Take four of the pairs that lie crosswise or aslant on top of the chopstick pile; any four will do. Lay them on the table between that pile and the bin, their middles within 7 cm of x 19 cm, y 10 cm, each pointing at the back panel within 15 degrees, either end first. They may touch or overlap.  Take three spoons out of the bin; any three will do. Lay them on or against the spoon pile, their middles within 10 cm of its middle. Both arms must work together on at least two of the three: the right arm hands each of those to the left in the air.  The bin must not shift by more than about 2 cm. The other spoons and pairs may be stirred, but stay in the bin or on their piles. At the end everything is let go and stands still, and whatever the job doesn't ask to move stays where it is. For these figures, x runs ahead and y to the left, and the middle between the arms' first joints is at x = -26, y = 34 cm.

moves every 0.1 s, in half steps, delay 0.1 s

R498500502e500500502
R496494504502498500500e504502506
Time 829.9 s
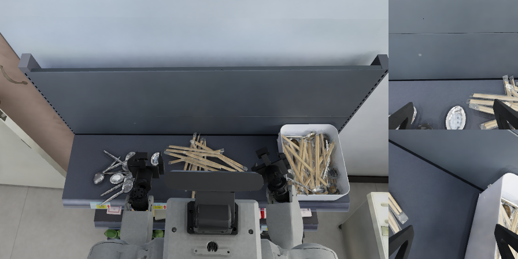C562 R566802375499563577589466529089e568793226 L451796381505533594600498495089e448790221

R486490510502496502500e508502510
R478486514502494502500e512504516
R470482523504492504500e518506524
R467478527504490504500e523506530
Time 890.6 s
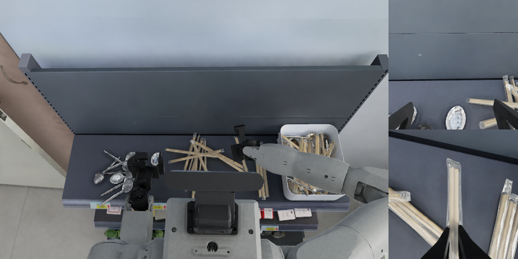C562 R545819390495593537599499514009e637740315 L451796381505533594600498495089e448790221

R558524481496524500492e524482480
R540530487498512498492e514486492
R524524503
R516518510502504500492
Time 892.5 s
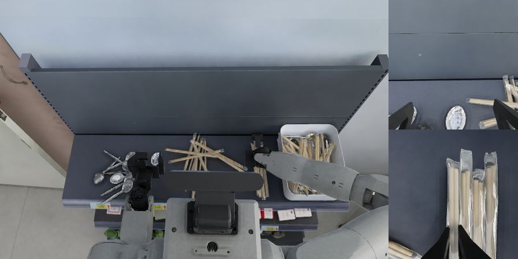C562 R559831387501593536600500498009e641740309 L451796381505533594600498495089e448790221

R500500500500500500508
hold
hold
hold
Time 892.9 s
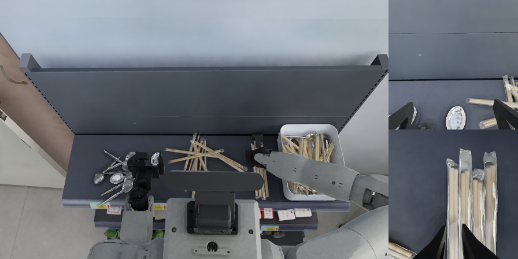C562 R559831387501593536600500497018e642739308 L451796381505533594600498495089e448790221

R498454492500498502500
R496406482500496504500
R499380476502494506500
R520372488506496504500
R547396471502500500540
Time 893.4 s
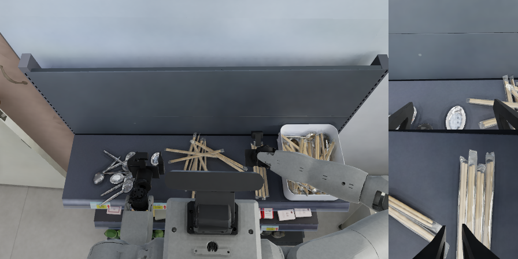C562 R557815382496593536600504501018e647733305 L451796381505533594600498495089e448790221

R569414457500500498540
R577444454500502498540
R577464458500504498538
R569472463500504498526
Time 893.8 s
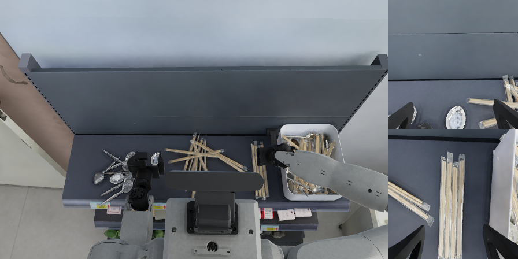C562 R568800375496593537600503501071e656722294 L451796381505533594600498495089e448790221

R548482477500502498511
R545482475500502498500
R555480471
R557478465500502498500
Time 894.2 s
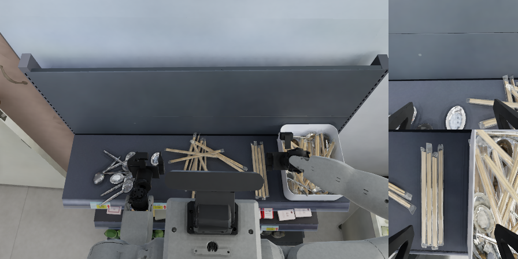C562 R578797369498593536600503500089e661716283 L451796381505533594600498495089e448790221

R553482475500504494500
R542484481
R534486483502502498500
R530486485
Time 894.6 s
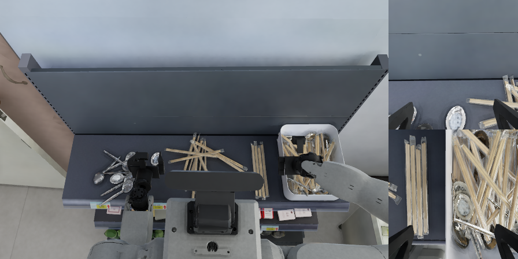C562 R588794364500593536600501498089e664710273 L451796381505533594600498495089e448790221

R530488487
R526490489500502498500
R518490492
R508492496
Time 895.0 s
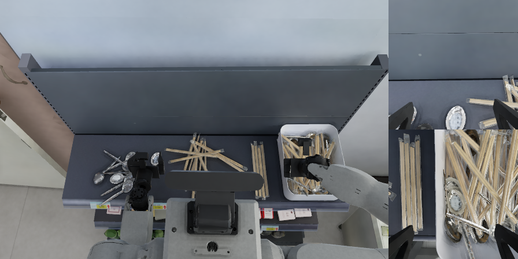C562 R592792361501593536600500497089e665707268 L451796381505533594600498495089e448790221

R508492496
R510492496
R514490494
R510492498
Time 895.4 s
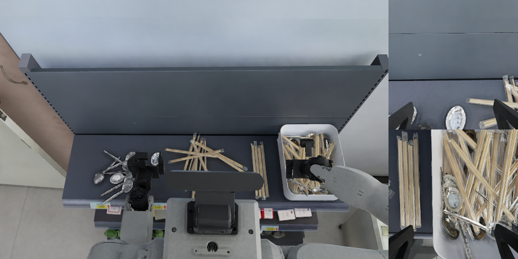C562 R594792360501593536600500497089e665705266 L451796381505533594600498495089e448790221

R508494500
R506494500
R504494500
R504494502
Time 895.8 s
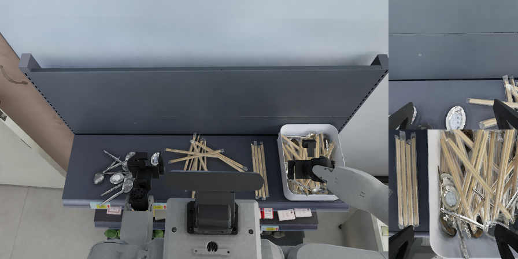C562 R595791359501593536600500497089e665704264 L451796381505533594600498495089e448790221

R500496502
R500496502
R500496502
R500496502
R500496502
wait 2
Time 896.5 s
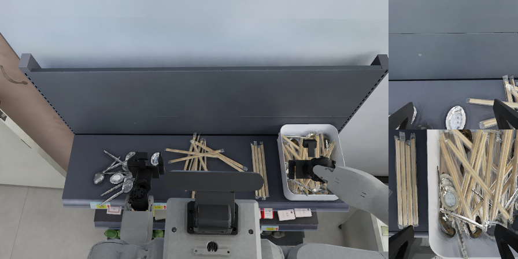C562 R596791359501593536600500497089e665704264 L451796381505533594600498495089e448790221

hold
hold
R506504502496486502460
R514508502490470506460
R528510501488468506460
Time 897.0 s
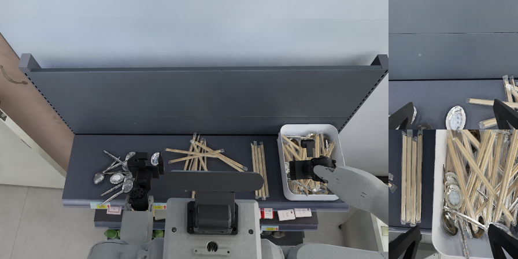C562 R594791358495594534600503506065e665703263 L451796381505533594600498495089e448790221

R536510505490470504472
R528510501490468506488
R524512501488468506500
R526512503488468506500
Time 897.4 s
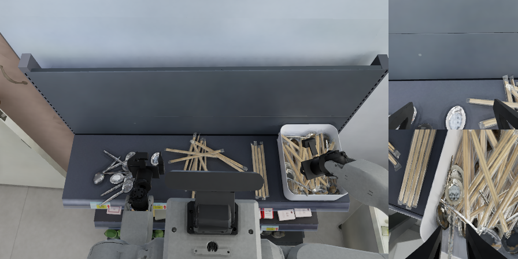C562 R598793358482596523595510531026e665702261 L451796381505533594600498495089e448790221

R526510505490468506500
R524510505490468506500
R522512504488466506500
R518514506490466508500
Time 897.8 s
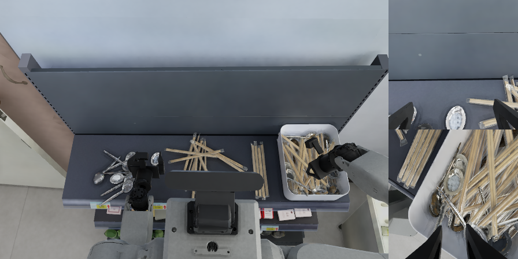C562 R604795358473596510583518552026e665702262 L451796381505533594600498495089e448790221

R518512508490466508500
R518514508490466508500
R516514510490466508500
R514514508490464508500
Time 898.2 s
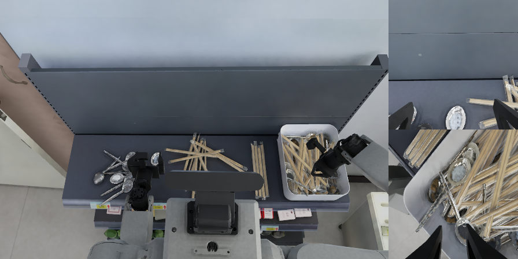C562 R608796357467594494566528569026e665705267 L451796381505533594600498495089e448790221

R512516508490464508500
R510524504490466508500
R508528502490466508500
R498534498494476506500
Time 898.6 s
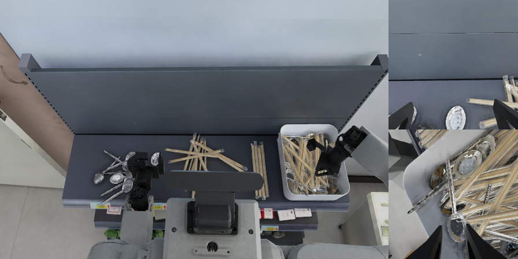C562 R611799357465591477545538581026e664708274 L451796381505533594600498495089e448790221

R490534498498488504500
R488532492498492502500
R488528490496494502500
R492526490496494502500
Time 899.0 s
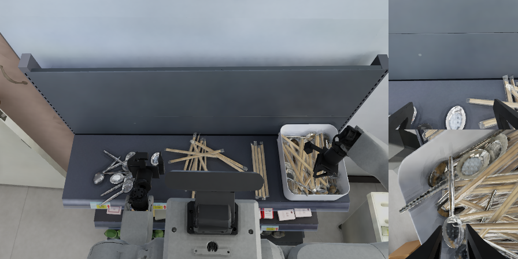C562 R610804357465590473536540584026e663711278 L451796381505533594600498495089e448790221

R494516494
R494514496
R494516496
R494520494
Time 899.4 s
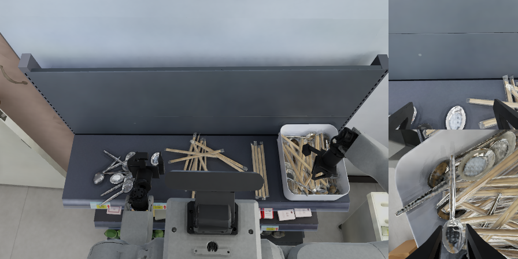C562 R609807356465589471534541584026e662712279 L451796381505533594600498495089e448790221

R494516494
R494514494
R496512496
R496510496
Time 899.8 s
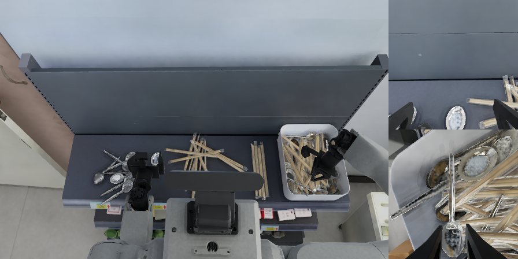C562 R609809355465589471534541585026e662713279 L451796381505533594600498495089e448790221

R496508498
R496506498
R496506498
R498504498
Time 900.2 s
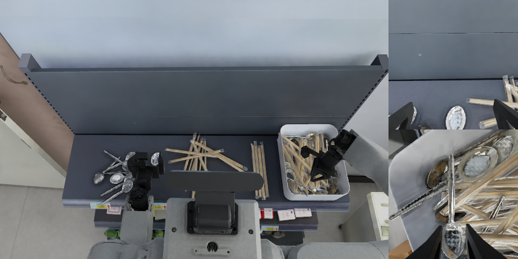C562 R609809355465589471534541585026e662713279 L451796381505533594600498495089e448790221

hold
hold
hold
R486518494
R476538489
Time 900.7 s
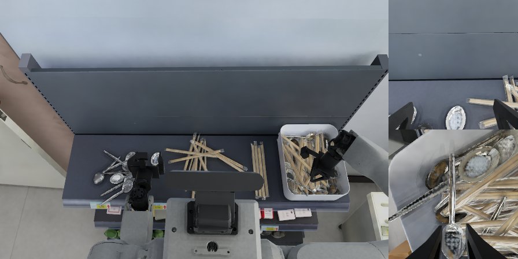C562 R609810355465589471534541585026e662713280 L451796381505533594600498495089e448790221

R474542483
R480536482
R486530488
R486528490
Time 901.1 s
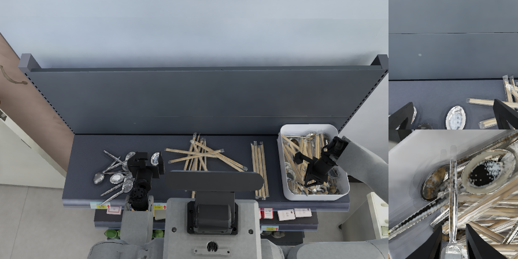C562 R604818352465589471534541585026e661716281 L451796381505533594600498495089e448790221

R490520492
R494514494
R498506498500502500474
R500500502502502500474
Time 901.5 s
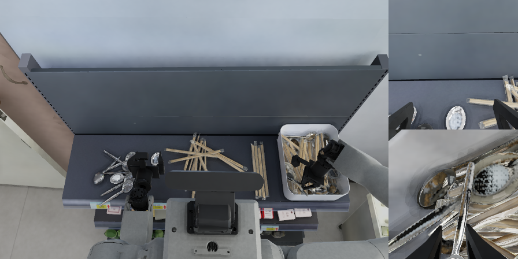C562 R603821351465589471534541585019e661717282 L451796381505533594600498495089e448790221

R502498498500500500489
R502500498500500500492
R502500500500500500492
R502500500500500500492
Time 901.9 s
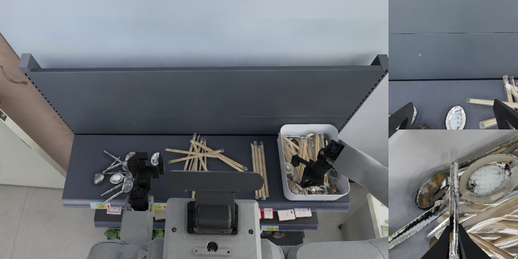C562 R602821351465589471534541585009e661717282 L451796381505533594600498495089e448790221

R502482500
R502466502
R502450504
R510440510
R516426518
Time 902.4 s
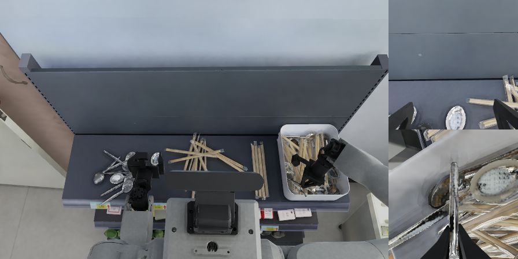C562 R602816350464588470533543584009e661715280 L451796381505533594600498495089e448790221

R518416520
R520412522
R520412522
R512446514
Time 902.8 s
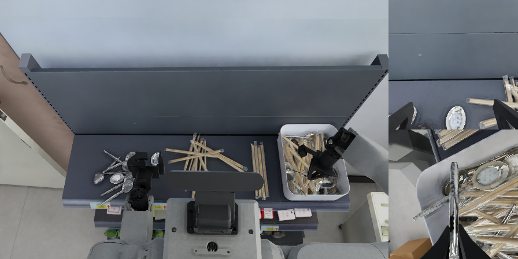C562 R604800353464588470533543584009e663711278 L451796381505533594600498495089e448790221

R506480508
R502498502
R502502496
hold
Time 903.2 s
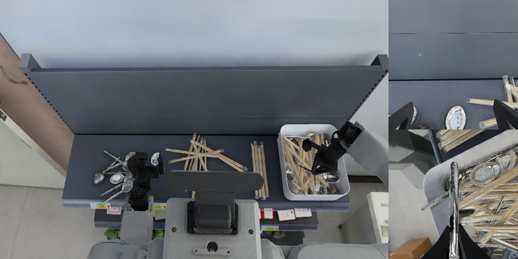C562 R606795355464589471534541585009e663708276 L451796381505533594600498495089e448790221

hold
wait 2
R470496505498506510492 L510494498498508492460
R440490507496510520492 L520488498494518484460
R434488505496510522492 L520484498494518486470
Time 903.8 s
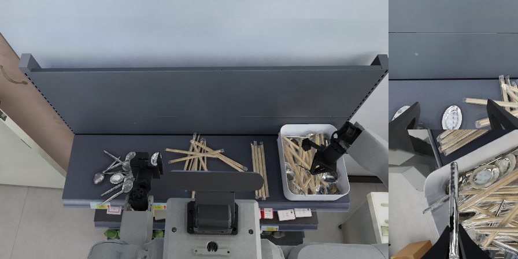C562 R603794355460587472535543583009e663709276 L453796380510534594599494491064e448790222

R430490505496510520492 L514484498496516488491
R426486508496512522492 L522482498494520484500
R434488505496510522492 L520484498494518486500
R434490505494510522492 L514482502496518486500
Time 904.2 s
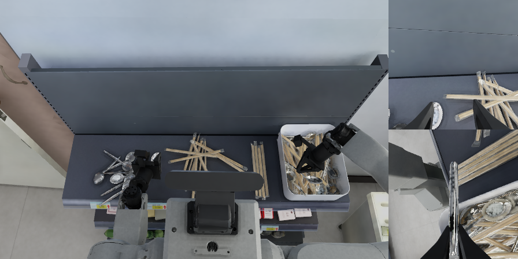C562 R589792357445579474535550579009e663711279 L457794379526536589596482479044e444790223

R428490508495512524492 L520482500496520484500
R432488507496510522492 L518484500494518486500
R430488505498508522492 L518484500494518486500
R428486508497510524492 L520484500494520484500
